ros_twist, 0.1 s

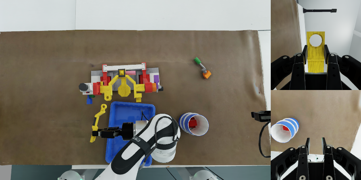R 429 -454 307, 0 0 -100, 8 -100 0, 31. L 353 172 211, -3 100 -3, 0 3 100, 36. Camera 459 2 858, 12 0 -99, -1 -100 0

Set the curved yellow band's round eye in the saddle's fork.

right_twist: {linear: {x: 0.000, y: 0.000, z: 0.000}, angular: {x: 0.00, y: 0.00, z: 0.00}}
right_gripper: {position: 0.031}
left_twist: {linear: {x: 0.002, y: 0.002, z: 0.004}, angular: {x: 0.00, y: 0.00, z: 0.00}}
left_gripper: {position: 0.000}
